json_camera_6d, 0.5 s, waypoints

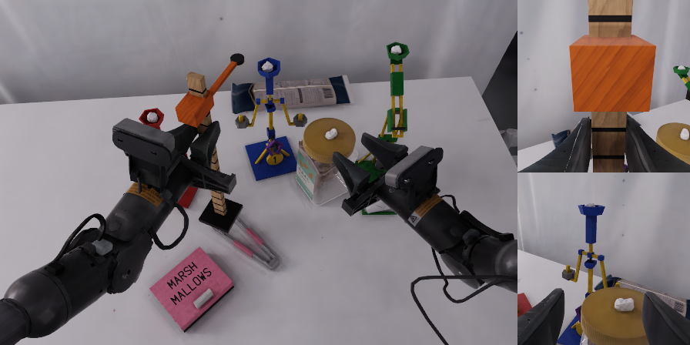R 147 -35 625, -59 -64 50, 81 -50 31, 54. L -75 -61 560, 42 -73 54, 91 32 -27, 20. Camera 707, -4 -57 -82
{"right": {"position": [0.147, -0.035, 0.625], "rotation": [-0.047, -0.588, -0.808, 0.808, -0.497, 0.315], "gripper": 0.054}, "left": {"position": [-0.075, -0.061, 0.560], "rotation": [-0.026, -0.600, -0.799, 0.906, 0.324, -0.273], "gripper": 0.020}}

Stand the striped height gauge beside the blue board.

{"right": {"position": [0.147, -0.035, 0.625], "rotation": [-0.048, -0.588, -0.808, 0.808, -0.498, 0.315], "gripper": 0.054}, "left": {"position": [-0.036, -0.112, 0.600], "rotation": [-0.062, -0.547, -0.835, 0.902, 0.327, -0.281], "gripper": 0.009}}
